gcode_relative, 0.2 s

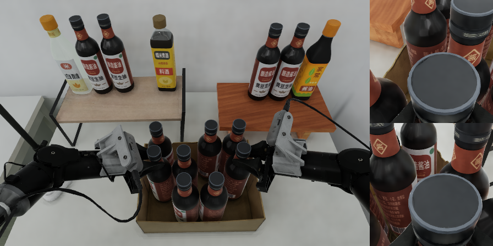R 277 -112 213, 37 81 -46, 91 -42 -1, 28. L 269 90 212, 34 -79 -50, -92 -40 1, 28. Camera -1 -3 708, 61 4 -79, 2 -100 -4

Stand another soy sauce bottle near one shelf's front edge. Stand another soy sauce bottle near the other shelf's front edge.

T1 G91 G1 X0.6 Y-3.8 Z36.3 A0.6 B-1.2 C-5.6 S13.0
T2 G91 G1 X1.7 Y6.0 Z28.9 A0.0 B-0.9 C5.5 S12.8
